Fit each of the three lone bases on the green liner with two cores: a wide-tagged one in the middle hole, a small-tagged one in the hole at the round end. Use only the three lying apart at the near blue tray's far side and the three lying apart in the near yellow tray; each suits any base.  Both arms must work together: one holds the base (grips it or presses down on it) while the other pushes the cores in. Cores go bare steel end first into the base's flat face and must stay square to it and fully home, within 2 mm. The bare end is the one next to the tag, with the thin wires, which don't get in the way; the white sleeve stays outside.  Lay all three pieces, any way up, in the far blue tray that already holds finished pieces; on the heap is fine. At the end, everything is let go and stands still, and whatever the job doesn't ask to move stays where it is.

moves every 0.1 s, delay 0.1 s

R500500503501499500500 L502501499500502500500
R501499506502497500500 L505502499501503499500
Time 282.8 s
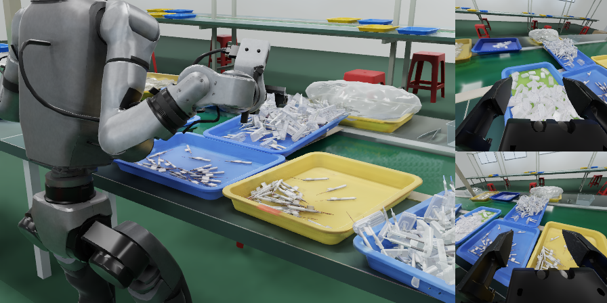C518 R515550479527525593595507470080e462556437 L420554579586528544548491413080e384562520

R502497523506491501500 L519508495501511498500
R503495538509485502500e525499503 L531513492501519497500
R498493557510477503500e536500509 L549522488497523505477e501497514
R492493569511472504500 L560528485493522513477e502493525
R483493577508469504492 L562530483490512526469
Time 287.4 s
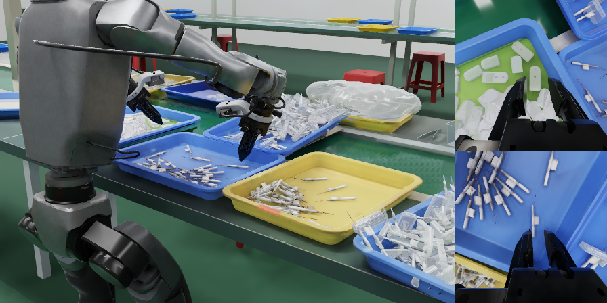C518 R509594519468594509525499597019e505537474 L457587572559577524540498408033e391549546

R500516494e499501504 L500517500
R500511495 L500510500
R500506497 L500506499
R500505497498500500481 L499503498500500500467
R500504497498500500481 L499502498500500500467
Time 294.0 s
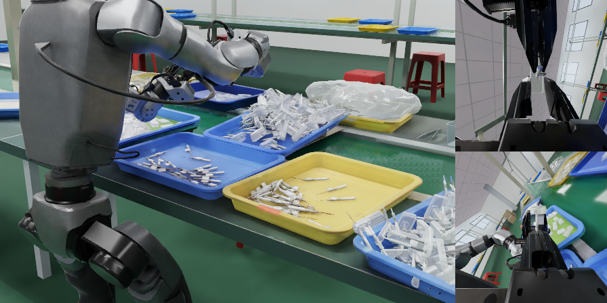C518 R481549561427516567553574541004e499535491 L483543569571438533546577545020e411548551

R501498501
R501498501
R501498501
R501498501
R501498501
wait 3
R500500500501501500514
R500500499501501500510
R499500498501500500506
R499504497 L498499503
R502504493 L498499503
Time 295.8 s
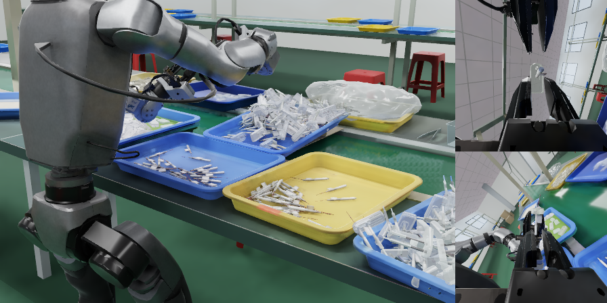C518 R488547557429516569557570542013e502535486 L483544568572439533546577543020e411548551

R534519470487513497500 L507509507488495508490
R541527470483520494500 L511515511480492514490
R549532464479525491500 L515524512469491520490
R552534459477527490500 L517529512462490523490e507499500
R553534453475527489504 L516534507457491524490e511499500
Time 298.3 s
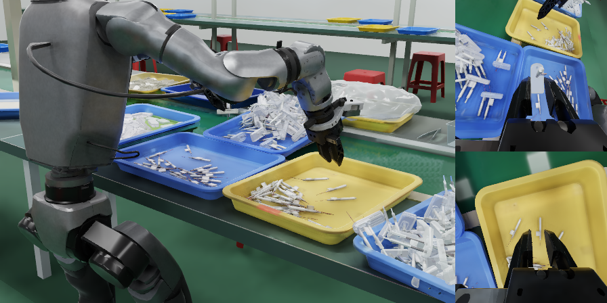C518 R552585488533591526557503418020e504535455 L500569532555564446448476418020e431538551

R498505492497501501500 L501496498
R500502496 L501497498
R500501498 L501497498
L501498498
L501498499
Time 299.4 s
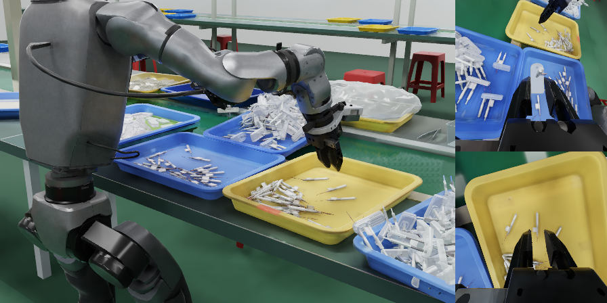C518 R552587486532592523557501418020e504535456 L501568532556563446447476418020e431537551

R515516506
R516522504
R511524501
R507523497
R504517496
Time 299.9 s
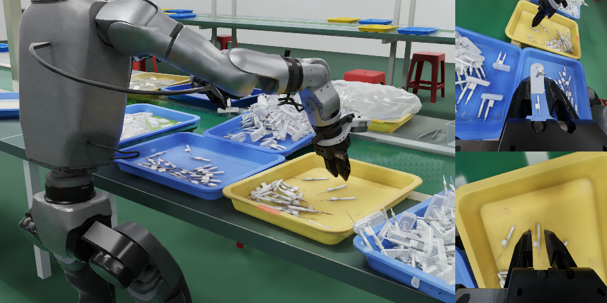C518 R556594489532592524556502417020e506535464 L501568532555563445447476418020e431537551

R503512499
R502505500
R500503500
R498503500499499501479
R498503500499500501479
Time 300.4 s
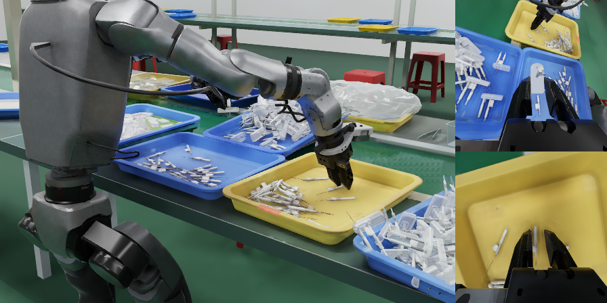C518 R558598488533591523556501417015e506536467 L501568532555563445447476419020e431537551

R497503500499499501490
R497503502
R497503502
R497503501
R497497501
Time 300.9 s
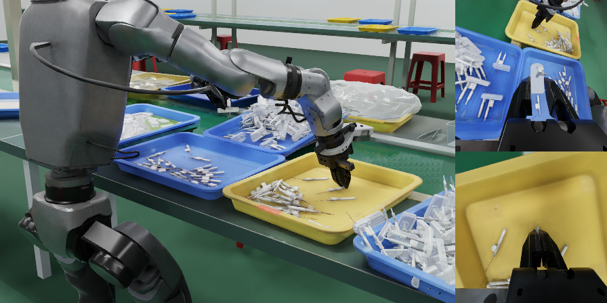C518 R558598488533591523556500417004e506535467 L501568532555563446447476418020e431537551

R497491501
R498479501
R503468499
R504459505504499497497
R501458511507496497497
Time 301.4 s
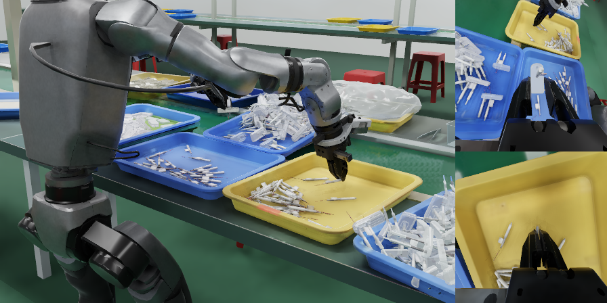C518 R556591488531592522557501418004e506534462 L501568532556563446447476418020e431537551

R494457526515489495497
R489455537522484493497
R481451548529478491497
R477444555534475490497
R473440555537474489497
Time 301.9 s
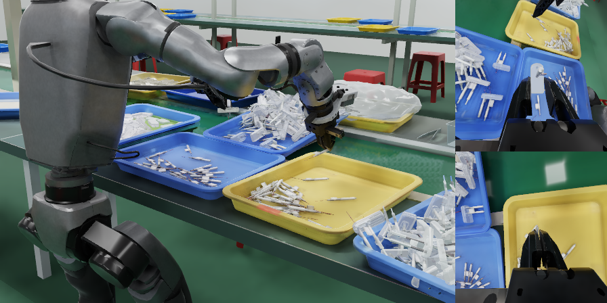C518 R549579499526583549573516434004e504533454 L501568532556563446447476418020e431537551

R470439553537474489497
R466440547538474489497e488515489
R461442544539474490497e488520495
R459447534539475489497
R458449528539476487497
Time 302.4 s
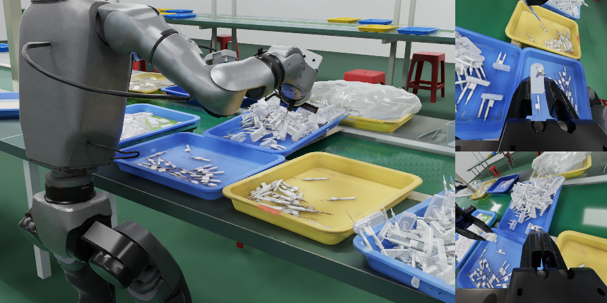C518 R532561519503543590592534481004e499540448 L501568532556563446447476418020e431537551

R455456521539477486497
R454460516538477486497
R459474511532482487497
R466486508526486488497
R477499508516493491497
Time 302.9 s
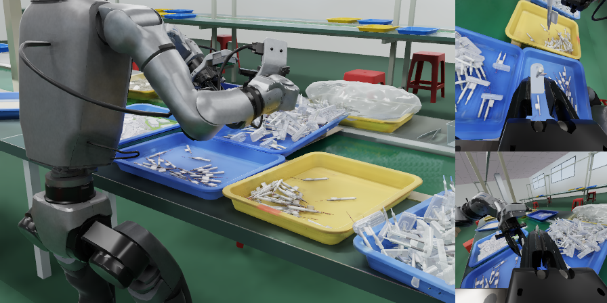C518 R512548529474493596595519527003e491551451 L501568532556563446447476418020e431537551

R485509509508497494497
R491511508503499496497
R495509506502500497497
R498503503502500497497
hold
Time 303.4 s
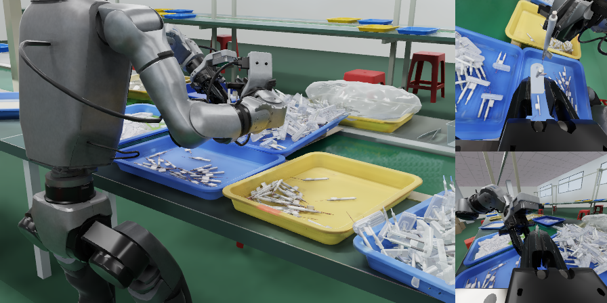C518 R506553532469485594594511533003e487556455 L501568532556563446447476418020e431537551

R502496500
R502495500
R502494500
R502495500
R502496500
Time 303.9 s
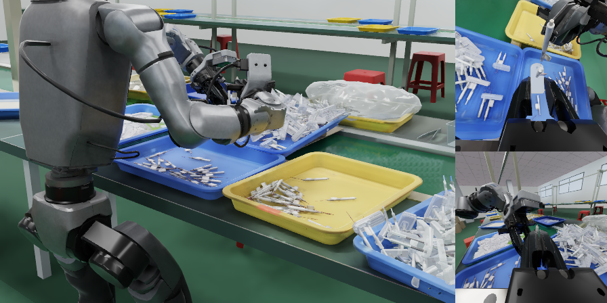C518 R506553533468485594594510533003e487556455 L501568532556563446447476418020e431537551

R502497500
R501498500
hold
hold
hold
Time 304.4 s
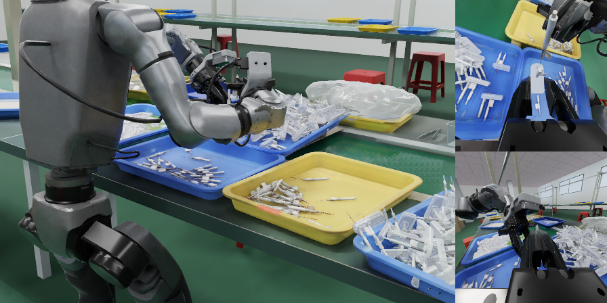C518 R506552533468484594594509533003e487556456 L501568532556563446447476418020e431537551

hold
R499502501
R498505503499500499497
R496507503499500498497
R494510504499499498497
R495510502
R497511500
R497510499
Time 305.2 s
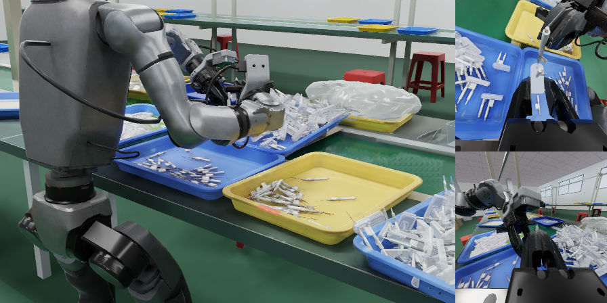C518 R505554533468485594594506533003e487556456 L501568532556563446447476418020e431537551

R496510499
R496510499
R496511499
R497513498
R499514497
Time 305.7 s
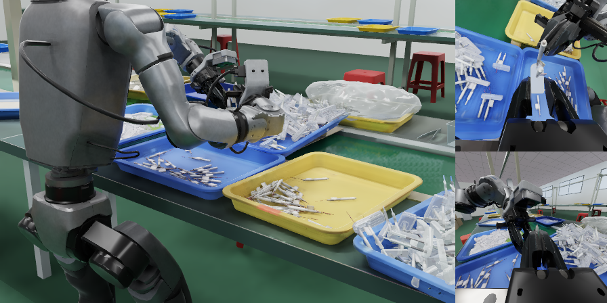C518 R505556533468484593594505533003e486557457 L501568532555563445447476419020e431537551

R499512498
R500509499 L500500502
R499507499
R499507499
R499507499
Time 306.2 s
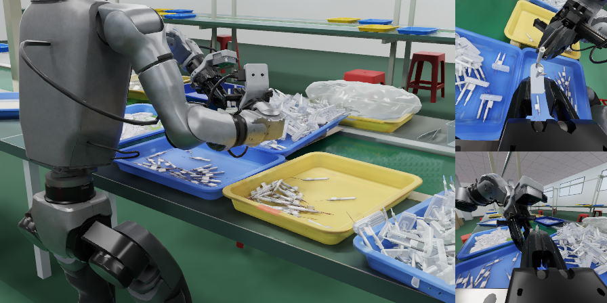C518 R505557532467483593594505534003e486557457 L501568531555563445447476419020e431538551

R499507499
R499507499
R499506499
R500506499
R500505499
R500504499
R500504499
R500504499
R501504499
R501504499
R501504499
R500503500
R500503500
R500503500
hold
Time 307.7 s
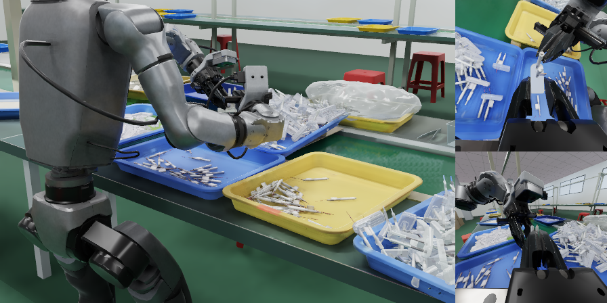C518 R504559532467484593594506534003e486558457 L501568532556563445447476419020e431537551

hold
R500500500499500500514
R500499500499500500510
R500498500500500500507
R499490502504499499500 L498504495
R500485499504499498500 L498504496
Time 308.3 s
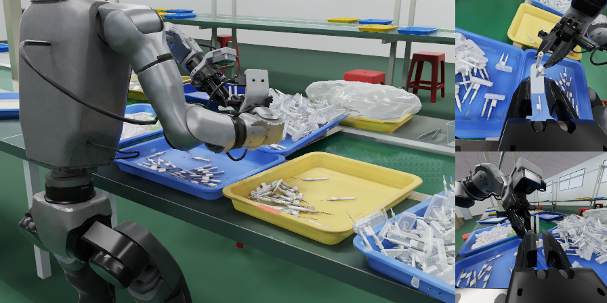C518 R505562532468489594594509533012e485557456 L501567533557562446448477418020e431537551

R502481495504499498500 L498504497
R505474488505499499500 L498503498
R508469484505500499500 L499502498
R505471484500501499500 L501503500500499500490
R501475486496501499500 L503503501501497500490
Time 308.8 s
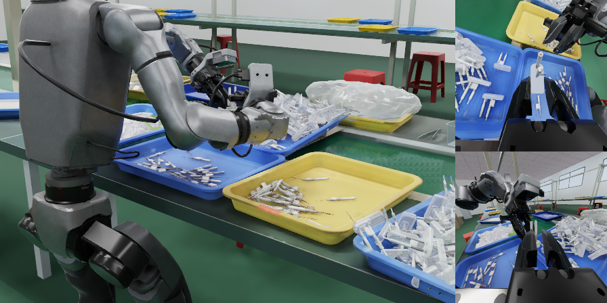C518 R507558526469491595594509532012e487555451 L501568532556563446447476418020e431537551

R490491492484502496500 L511505508503489500490
R480505497475502494500 L518507514505481500490
R471518496468501488505 L523511522508472502490
R466525495465500485505 L523515529510465505490
R470525491469499484500 L518519533512464508490
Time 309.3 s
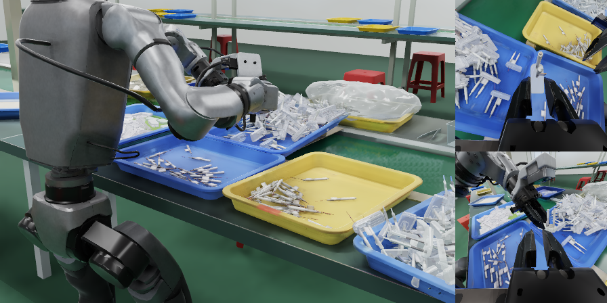C518 R502562521474530592597511524015e489546440 L508571536566567465468482407020e434540547

R475522490474498484500 L512521535514466509490
R483513493484498490500 L506525529512474509490
R489505497492498494500e504499504 L502529523510482507490
R494498501e501503503 L499532515506490504490
R497494504 L500532509504496501490
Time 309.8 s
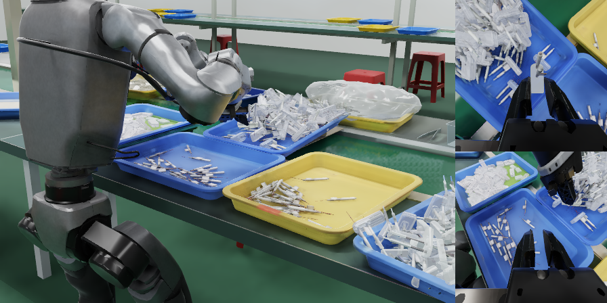C518 R494572516480563575597503523016e493539438 L512582546564577501508495400020e441542539

R500492505503499498500 L500526504503499500490
R500492506504499499500 L501521502
R500491507504499499500 L501513501
R501491507504499499500 L501508501
R500493505503500499500 L500503500502501500514
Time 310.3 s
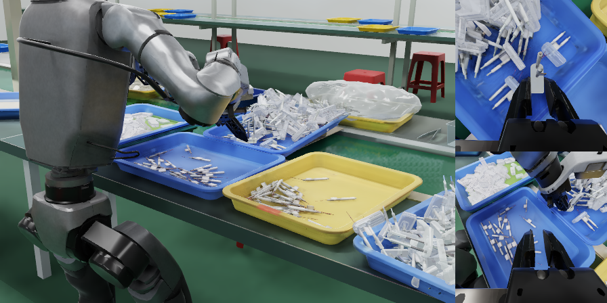C518 R493571516481563575597502523016e493540439 L512591548563577505512497401020e441545537

R500496502 L500502499502501500512
R499497501 L500501499502501500509
R499499500
hold
hold
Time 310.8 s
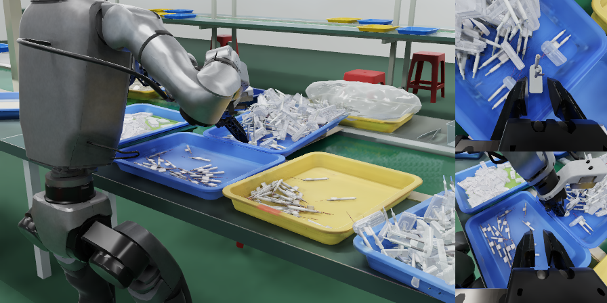C518 R493570517481562576597501523016e493540439 L512592548563577505511498401031e440545537

L499494500
L497488500
L493477498
L490470498
R500501502500499501500 L487465499497498500500
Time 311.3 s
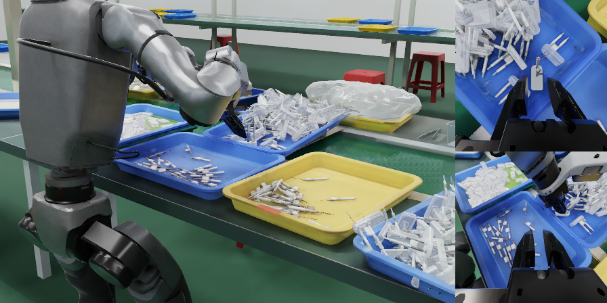C518 R493570517481562576597501523016e493540440 L510585548563577507511500401031e439546538

R500501503501498502500 L485465501497496500500
R497504511501491503500 L479472514495487500500
R494507517502486504500 L474479525494479500500
R491513520499478502500 L467489538493470501500
R487519517495473500500 L462493544493466502500
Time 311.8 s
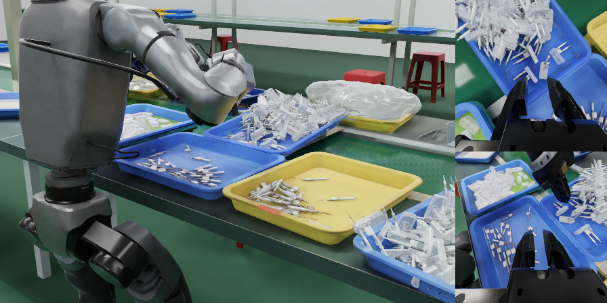C518 R491571523467558574592504538016e497541446 L501575556560578517533495406031e437547540

R488522512491469494505 L456496549494464504506
R490524507488469490505 L454496546493465504506
R495524501486470486500 L453498541493467505505
R499522497485471483500 L451498540494468506500
R505520494486474482500 L454500535495472506500
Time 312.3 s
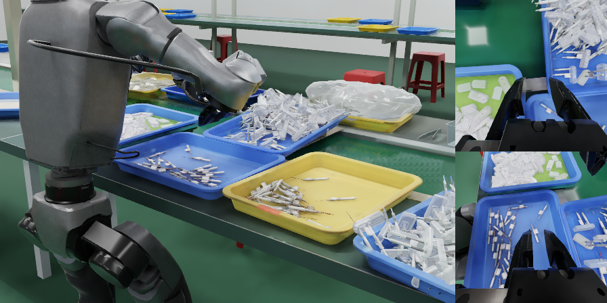C518 R487577528449571548569501572020e503539460 L483574576540583538574495433037e434549540

R508518494487477483500 L458500531497476506500
R508518495491485487500 L473506521499485504500
R508518497494491491500 L484511512500491502500
R506515499497496495500 L494513505500497501500
R505511501499497496500 L500511501e487505505
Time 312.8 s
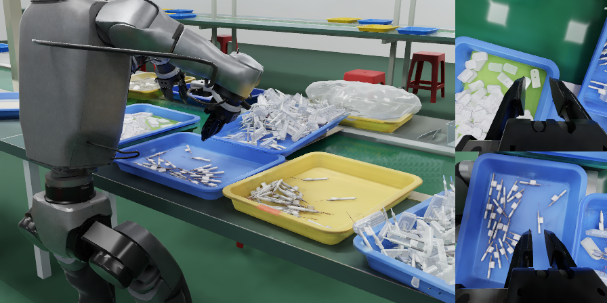C518 R489584526453585524549502587020e505537469 L468577586521587544591499458037e432549542

R504505502500499497500 L502505501e490502505
R503501502 L504503498
R503499503 L505501496
R503499502 L503501498
R503499502 L502500498
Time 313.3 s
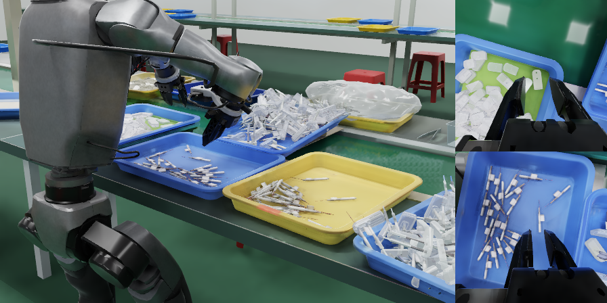C518 R489587526454586523548502588020e505538470 L468579587521587545591500459037e429550543

R503499502 L502500498
R503499502
R502499502
R501499502
hold
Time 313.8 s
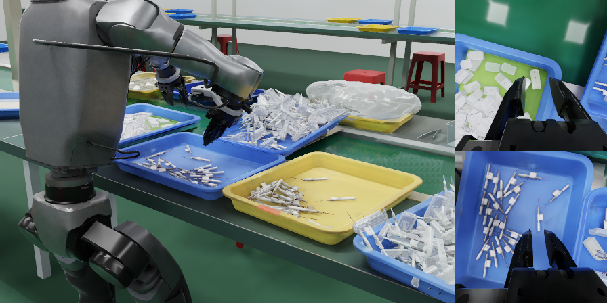C518 R490587526455586523548502588020e505538470 L468579586522587544590499457037e429550543

hold
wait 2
L501505504500500500493
L502510507501499500493
L502519509501498501495
L503525508
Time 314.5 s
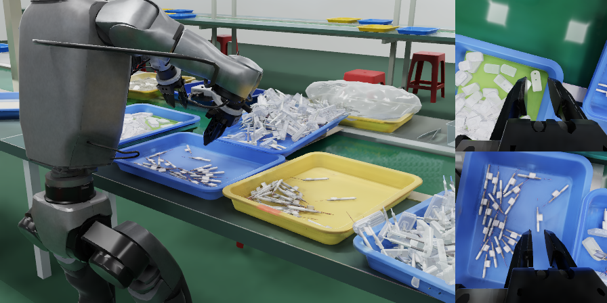C518 R490586526455586523548501588020e505538470 L469581588522587544590499457031e428550544

L501529506
L500528504
L500521503
L499515503
L499509502
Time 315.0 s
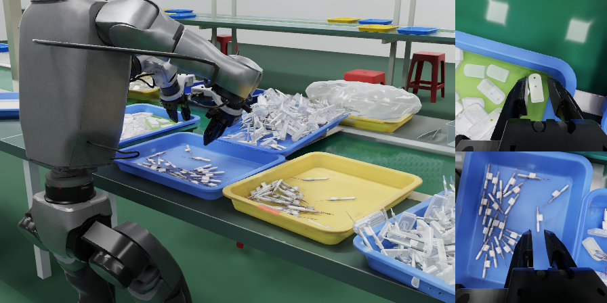C518 R490586526455586523548501588020e505538470 L470592589521587544590499457031e426551544

L498505502
L498502502501499500470
L498501501500499500470
L498501501500499500480
L498501501500499500480
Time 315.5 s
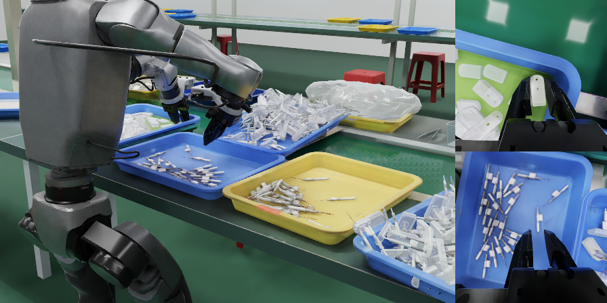C518 R490586526455586523548501588020e505538470 L470593589521587544591499457021e425551544

L498501501500499500480
L498497501
L499494501
L499489500501501500490
L501485499502502498490
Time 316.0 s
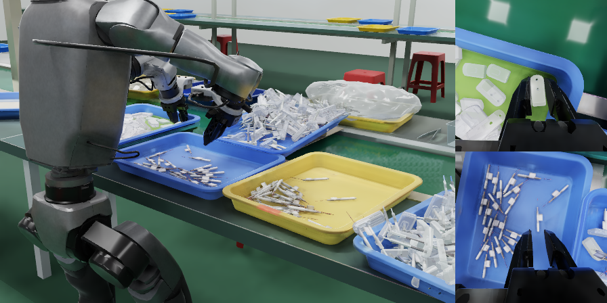C518 R490586526455586523548501588020e505538470 L469593589520587545591501459021e424552544

L502485495507509494490
L499490492511515491490
L498491488517530488490
L501489484520541487490
L500490480517550492490
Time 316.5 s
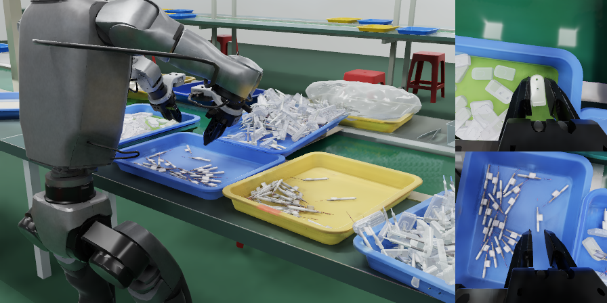C518 R490586526455586523548501588020e505538470 L466590587538578550580499440021e413555544

L501494475512554497490
L499497474504555505490
L497499475499554511490
L494502479494547517490
L489506485492539521490
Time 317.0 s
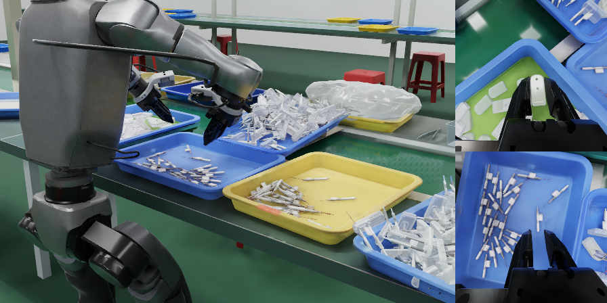C518 R490586526455586523548501588020e505538470 L465587577564576513512508401021e395544551

L488512490493526518490
L488516497495515513490
L493515501497506506490
L499509504
L501502506501499499514
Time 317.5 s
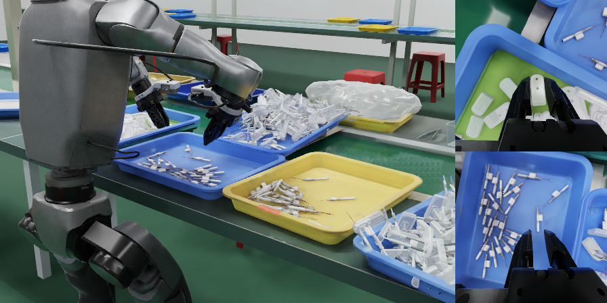C518 R490586526455586523548501588020e505538470 L461593572548587486477497403021e401538556

L502498506501498499506
L501498505
L501497506
L501497506
L500497506
